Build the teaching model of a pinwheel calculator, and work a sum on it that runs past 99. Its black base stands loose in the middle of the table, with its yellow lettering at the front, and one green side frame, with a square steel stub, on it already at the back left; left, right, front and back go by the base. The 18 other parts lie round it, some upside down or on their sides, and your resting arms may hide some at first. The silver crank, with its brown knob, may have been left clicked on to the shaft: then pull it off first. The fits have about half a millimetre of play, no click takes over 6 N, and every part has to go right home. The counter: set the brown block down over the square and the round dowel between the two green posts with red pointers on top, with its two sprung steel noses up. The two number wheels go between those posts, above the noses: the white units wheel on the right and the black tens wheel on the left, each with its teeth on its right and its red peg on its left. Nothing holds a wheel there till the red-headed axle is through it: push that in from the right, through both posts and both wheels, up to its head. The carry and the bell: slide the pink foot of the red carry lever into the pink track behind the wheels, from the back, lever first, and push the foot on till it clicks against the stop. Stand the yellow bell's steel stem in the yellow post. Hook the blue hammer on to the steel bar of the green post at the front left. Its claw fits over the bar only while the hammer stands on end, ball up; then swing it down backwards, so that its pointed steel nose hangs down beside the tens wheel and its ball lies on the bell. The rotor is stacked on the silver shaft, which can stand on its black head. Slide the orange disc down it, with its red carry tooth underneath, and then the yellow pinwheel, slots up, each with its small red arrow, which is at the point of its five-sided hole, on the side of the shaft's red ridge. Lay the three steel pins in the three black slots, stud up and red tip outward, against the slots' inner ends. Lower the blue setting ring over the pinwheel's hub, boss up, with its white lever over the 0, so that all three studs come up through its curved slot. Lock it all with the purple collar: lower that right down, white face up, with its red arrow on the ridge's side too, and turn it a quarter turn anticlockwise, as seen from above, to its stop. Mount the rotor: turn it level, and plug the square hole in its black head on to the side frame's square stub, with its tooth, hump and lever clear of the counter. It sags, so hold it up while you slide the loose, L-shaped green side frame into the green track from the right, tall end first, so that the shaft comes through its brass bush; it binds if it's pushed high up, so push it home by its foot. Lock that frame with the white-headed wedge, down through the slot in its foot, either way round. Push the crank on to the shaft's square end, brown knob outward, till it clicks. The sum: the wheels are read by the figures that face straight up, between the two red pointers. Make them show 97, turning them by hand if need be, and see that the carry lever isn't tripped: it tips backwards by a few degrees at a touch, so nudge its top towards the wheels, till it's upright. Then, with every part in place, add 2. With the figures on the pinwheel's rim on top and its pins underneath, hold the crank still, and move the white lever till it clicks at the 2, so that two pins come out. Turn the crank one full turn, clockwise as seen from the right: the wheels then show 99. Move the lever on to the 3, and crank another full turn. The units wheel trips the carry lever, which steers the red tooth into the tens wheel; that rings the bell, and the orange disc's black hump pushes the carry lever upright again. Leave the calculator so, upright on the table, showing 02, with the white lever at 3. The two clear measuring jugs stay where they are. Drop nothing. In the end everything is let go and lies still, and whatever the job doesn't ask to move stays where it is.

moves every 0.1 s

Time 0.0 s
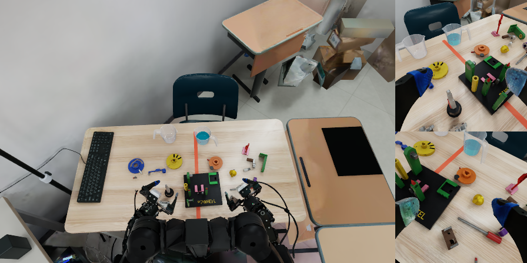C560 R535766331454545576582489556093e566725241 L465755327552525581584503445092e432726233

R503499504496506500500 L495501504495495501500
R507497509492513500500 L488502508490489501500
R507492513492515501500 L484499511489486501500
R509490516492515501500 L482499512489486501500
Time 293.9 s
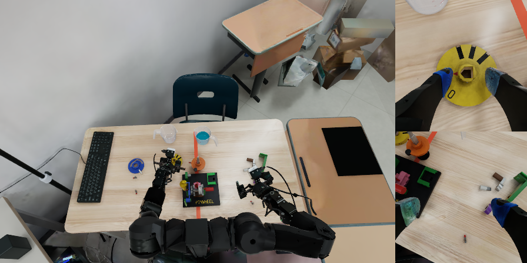C560 R549763339467567567590502543091e589697266 L463804380517570569597498478041e450740298

L500506500
L500508499
L500508499
L500504500
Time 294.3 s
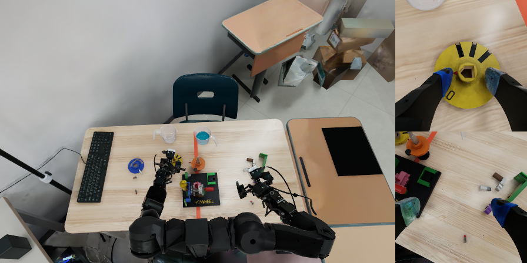C560 R549763339467567567590502543091e589697266 L463807380517570569597498478041e452739300

hold
L500500500500500500469
L499500499500500500469
L500501499500500500482
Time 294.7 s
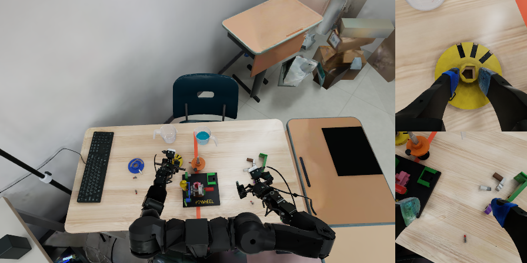C560 R549763339467567567590502543091e589697266 L463807380517570569597498478024e452738300

L499501500500500500487
L499500500500500500487
L500501499500500500487
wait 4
L499492500
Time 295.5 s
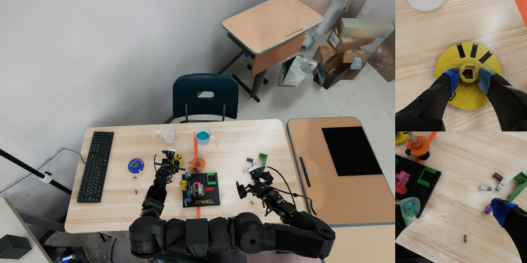C560 R549763339467567567590502543091e589697266 L463806380518570569597498477024e452738300

L498484500
L499487501
L499494501
hold
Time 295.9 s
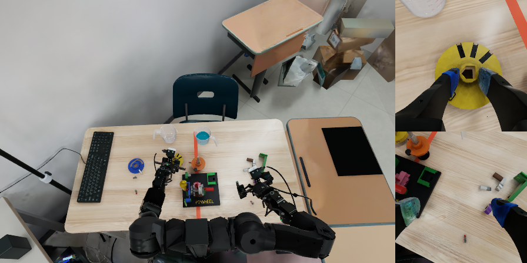C560 R549763339467567567590502543091e589697266 L464803380518570569597499475024e450740297

L499499501
L498499501
L498499501
hold
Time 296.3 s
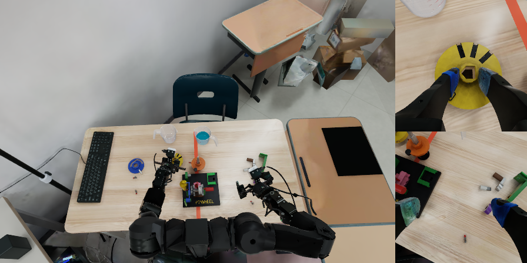C560 R549763339467567567590502543091e589698266 L463803380518570569597498476024e449740296

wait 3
R495503501504497503500 L503485499499499500490
R490506501508493506500 L506471498
R495507501506494504500 L509470502
R495507503506496504500 L512470502
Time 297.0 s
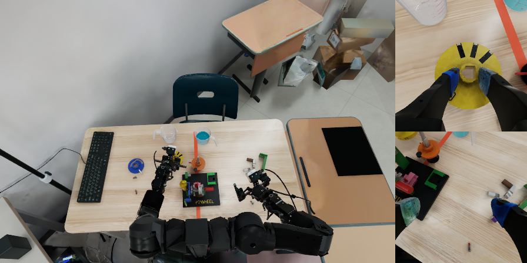C560 R545765339457559568586504551091e589700267 L465794379517571568597499478024e447742293

R491507504508495505500 L514468498501499500490
R489510502507495506500 L517465498
R489510503507495506500 L521466498
R488510504507494506500 L522467498
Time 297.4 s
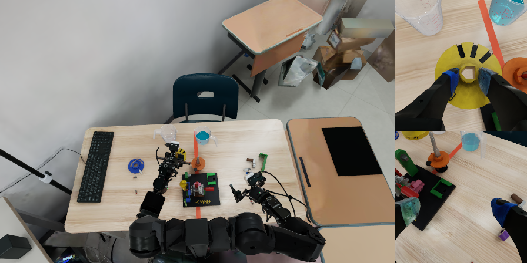C560 R541768340448549570582504557091e586710264 L470784378516571568598498480024e447743291

R488511504507494505500 L523468497501500500490
R488511504507495505500 L528470496
R487511503507495506500 L531471496501500500490
R487511503506495506500 L531471497
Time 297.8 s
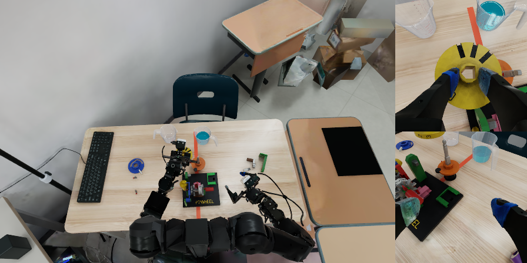C560 R534773341437536569575504566091e581721264 L479772375513573567598499482024e450743292

R489511503506494506500 L534476497
R491510503506495505500 L533483496502500500490e509496510
R493509503505496504500 L531489495e507495510
R493507502504497503500 L525490497
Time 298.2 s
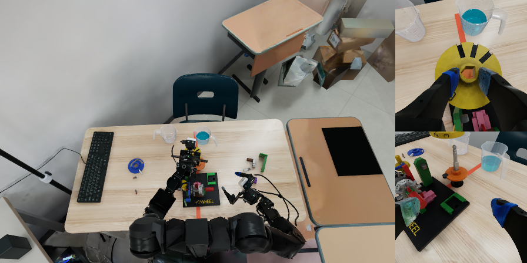C560 R530776341430526566569504572091e577727267 L489767374512572568599499483024e453742294

R495506502504497503500 L517498499
R496504501504497503500 L511506499500500501490
R498504501503498503500 L507509499
R498503501502498502500 L507508499
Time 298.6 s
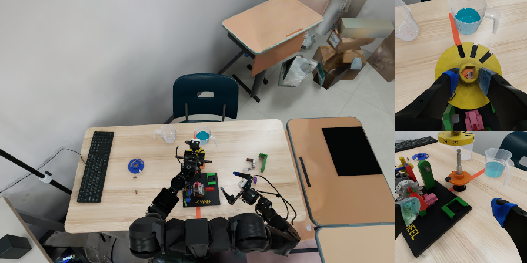C560 R528777341426519564566502575091e574730269 L494768373512572568599499483024e456742295

R497504501502498501500e499501509 L506507500
R497502502502498502500e499501510 L505507500
R499503501502498501500 L505507499e499499501
R500502502502499501500 L506506499e498499501
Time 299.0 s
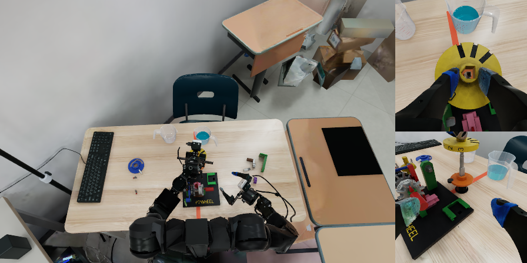C560 R527778342424515563564501577091e573731272 L496771372513573568599498483024e457742295

R498502501 L505504499
hold
L501498502
L501498502
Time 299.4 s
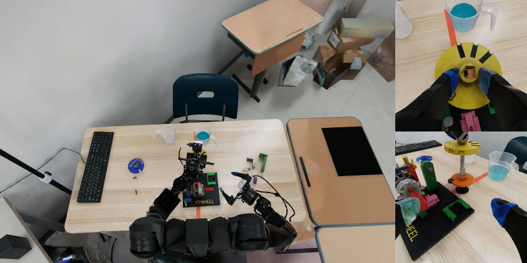C560 R527778342423515563563502577091e573732273 L496772372513573568599499483024e457742295

hold
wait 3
L499500501502495500490
L498499501503491500490
L501500499501494499490
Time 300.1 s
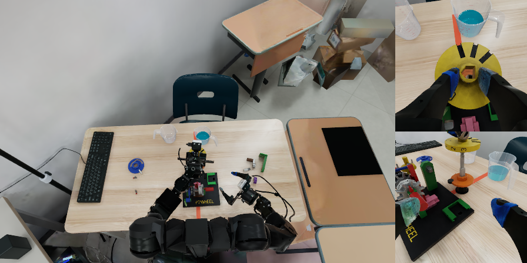C560 R527778342423515563563502577091e573732273 L495771374507570571600500490024e458742295

L503502498
L500502499
hold
hold
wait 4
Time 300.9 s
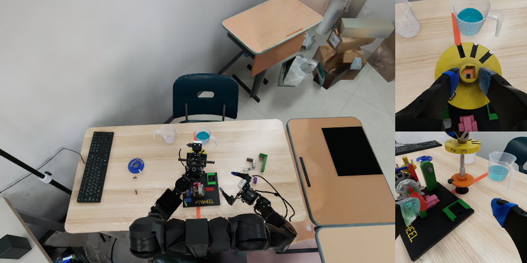C560 R527778342423515563563502577091e573732273 L495771373507570571600499491024e459742295

L500499499501500499490
L499499498501500498490
L498500497501500497490
L497498498502499497490
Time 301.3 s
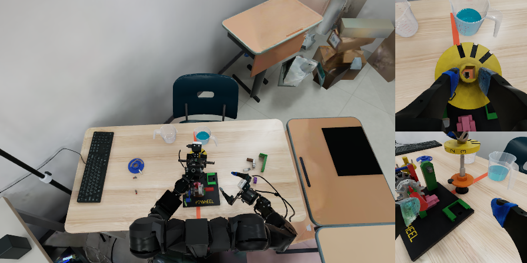C560 R527778342423515563563502577091e573732273 L496771372508569572600497491024e458743294

L496499499
hold
L499498501
L499498501
hold
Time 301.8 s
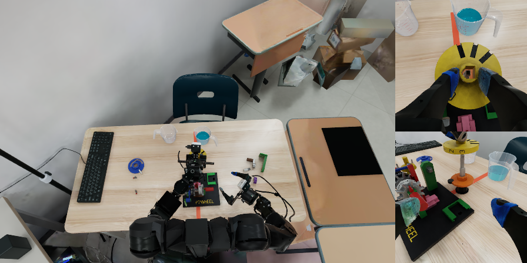C560 R527778342423515563563502577091e573732273 L495772372509569572600496492024e458743293

hold
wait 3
L502501501499500502490
L504502502498500504490
L504503502498500503490
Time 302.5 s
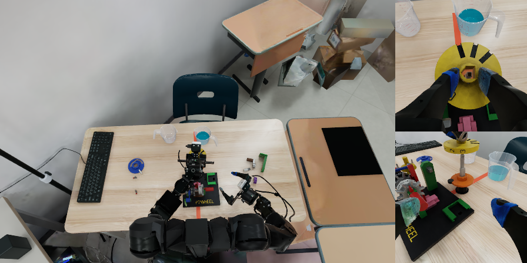C560 R527778342423515563563502577091e573732273 L495772373507569572600498493024e458743293

L504503501
L501506500
L501508499
L502507499
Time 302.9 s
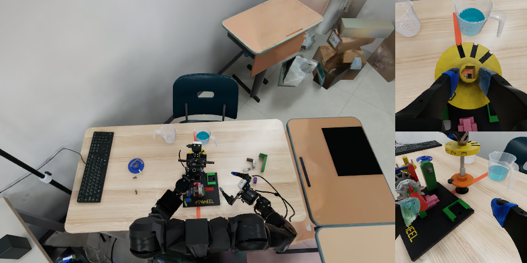C560 R527778342423515563563502577091e573732273 L495773373506569572600499493024e459742294

L502508498
L502509498
L502508498
L502508499
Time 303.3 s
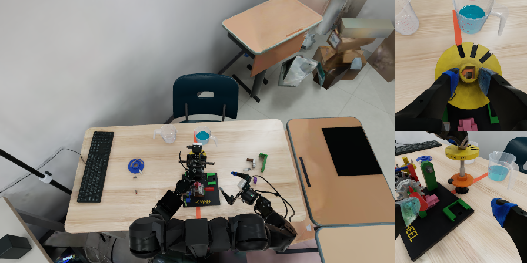C560 R527778342423515563563502577091e573732273 L495775373506569572600499493024e460743293

L502508499
L501507499
L501508499
L501509499
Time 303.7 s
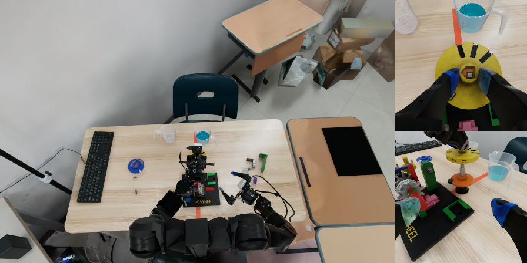C560 R527778342423515563563502577091e573732273 L495777373506569572600499493024e460743293

L502508499
L501508498
L501508499
L501507499
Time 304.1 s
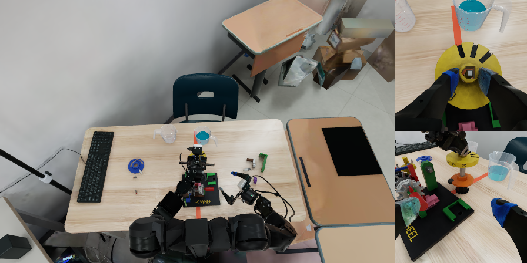C560 R527778342423515563563502577091e573732273 L495780373506569572600499493024e461743292

L501508499
L501508499
L501508499
L501507499
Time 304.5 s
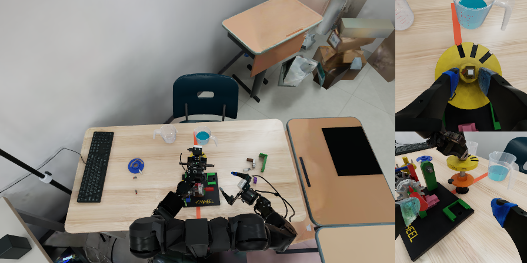C560 R527778342423515563563502577091e573732273 L495782373506569572600499493024e461743292

L501508499
L501507499
L501508499
L501508499
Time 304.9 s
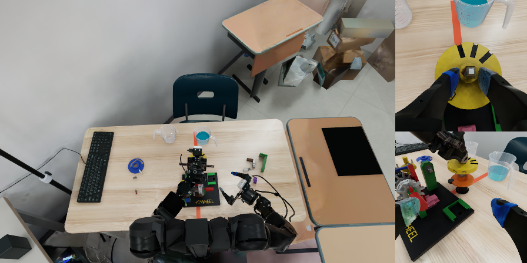C560 R527778342423515563563502577091e573732273 L495785373506569572600499493024e462743292

L501507499
L501507499
L500509499e498499503
L500508499e497498504
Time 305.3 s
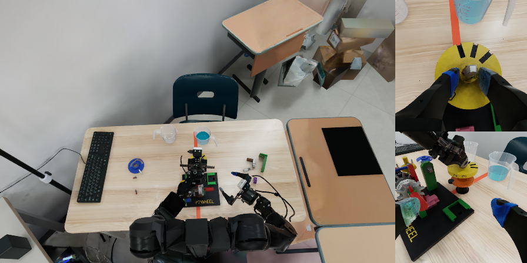C560 R527778342423515563563502577091e573732273 L496787373507570571600498493024e462743292

L501508499
L501507500
L500507499
L501507499
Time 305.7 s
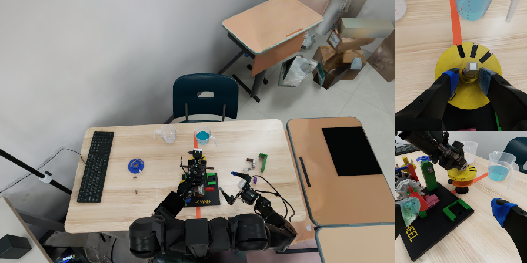C560 R527778342423515563563502577091e573732273 L496790373506570571600499493024e462743293

L501508499
L500507499
L500504499
L500502499
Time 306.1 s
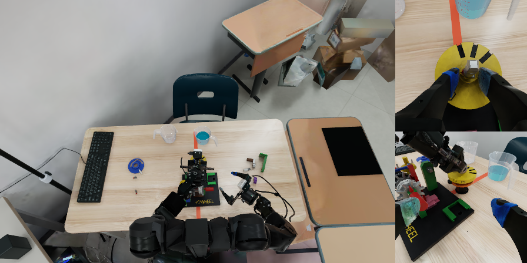C560 R527778342423515563563502577091e573732273 L496791373506570571600499492024e463743293

hold
hold
L501502499
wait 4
L500500500499508500490
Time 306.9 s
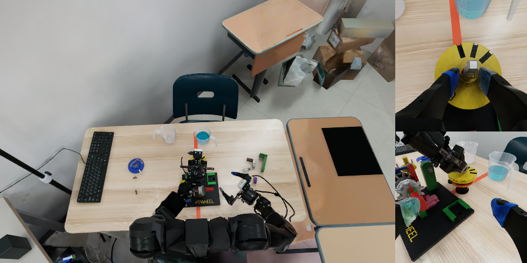C560 R527778342423515563563502577091e573732273 L496791373508570571600499490024e462743293

L501498500498516500490
L499499499499518500490
L499498500500518500490
L499498500500518500490
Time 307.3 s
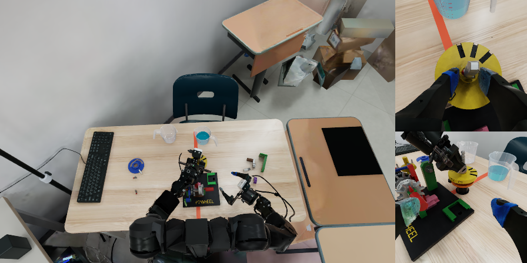C560 R527778342423515563563502577091e573732273 L497791373525571566594498466024e456742294

L499500499500518501490
L500500498500518501490
L501498499501518500490e483491511
L499499499501518500490e484490512
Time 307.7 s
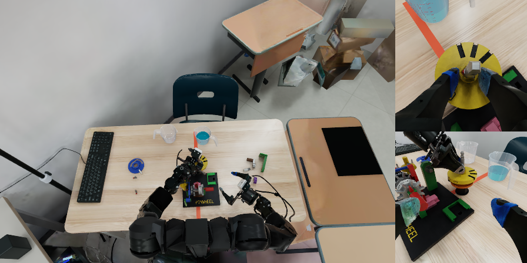C560 R527778342423515563563502577091e573732273 L498791372542571557582497443024e450740297

L498499499501519502490
L498499500501518501490
L498499500501518501490
L498499500501518501490
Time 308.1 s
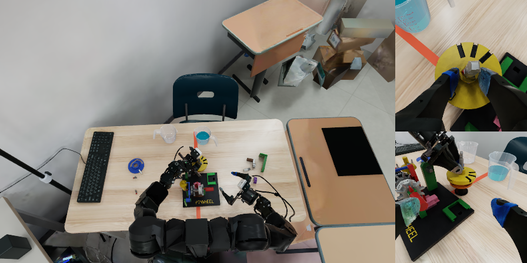C560 R527778342423515563563502577091e573732273 L498791371556570544564498423024e447736302

L499499499500518501490
L498500499500518501490
L498500500501518501490
L498501501501510501490
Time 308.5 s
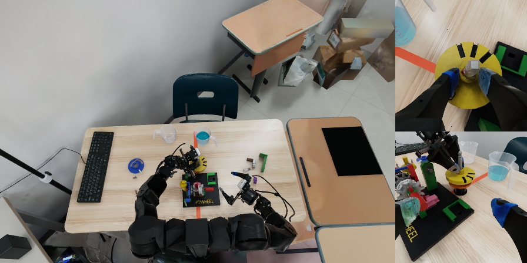C560 R527778342423515563563502577091e573732273 L498791370565570530544498410024e448732307

L498501501
hold
hold
hold
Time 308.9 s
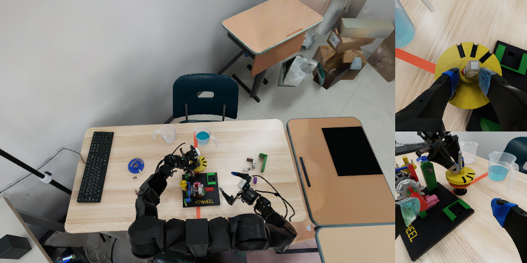C560 R527778342423515563563502577091e573732273 L498791370565570528542498409024e449731308

L500499500500500501514
L500500500500500501513
L501499501500500500510
hold
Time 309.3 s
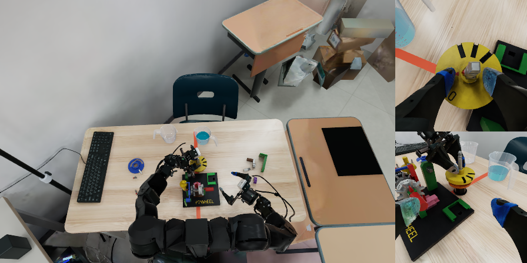C560 R527778342423515563563502577091e573732273 L498791370565571529542498409035e449731308

hold
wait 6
L492491496
L484482493
L479481493501495499500
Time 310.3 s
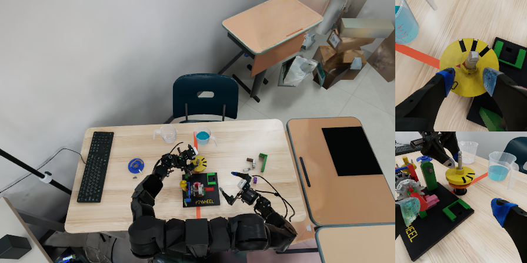C560 R527778342423515563563502577091e573732273 L493787369564571529543499410035e443731305

L480487492500489500500
L479492490498484500488e472502479
L477494490497481499488e474501479
L468499487496479501492
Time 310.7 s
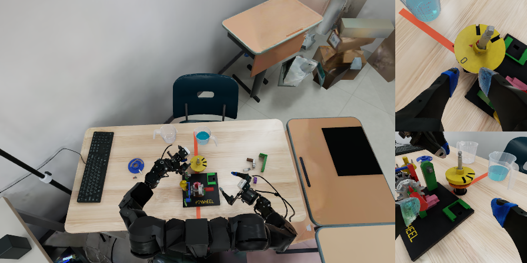C560 R527778342423515563563502577091e573732273 L483784367554572543565496424025e432732297

L465500485495475501500
L458500486495471501500
L455501485496469500500
L451504484495468500500
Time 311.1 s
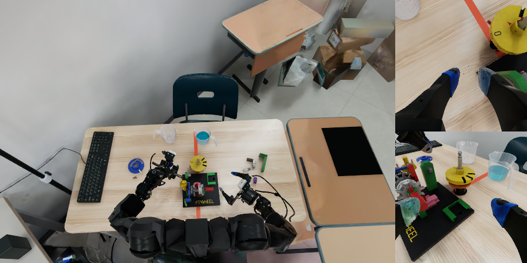C560 R527778342423515563563502577091e573732273 L465784362531576557591494459024e425733286

L450507483494469500500
L449509484495469501500
L449511485495468501500
L451513486495468501500e505508484
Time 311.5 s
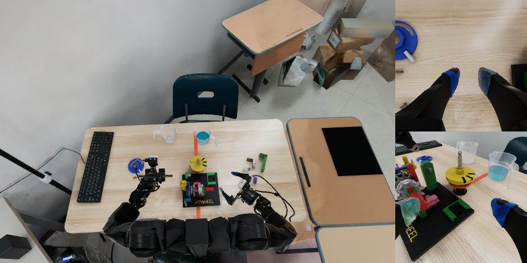C560 R527778342423515563563502577091e573732273 L443788357502581559600494504024e422734278

L452513488495468501500e510511489
L459515490496470499500
L462516492496473500500
L468514494496477500500
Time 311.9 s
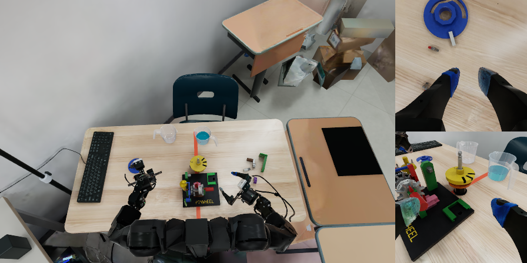C560 R527778342423515563563502577091e573732273 L427794353479584550590497543024e426737276

L473512496497479500500
L476510499498480501500e520511509
L479511500497480500500e523512512
L483516500497482498500
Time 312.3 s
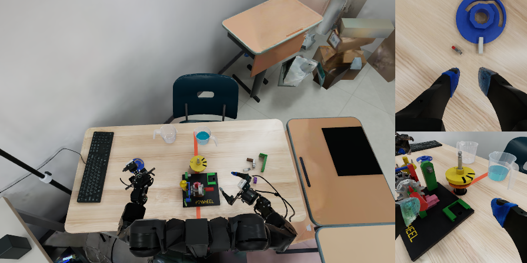C560 R527778342423515563563502577091e573732273 L417799352466586539575500566024e432741280

L483517502498485499500
L489510502499491500500
L497503501500497500500
hold
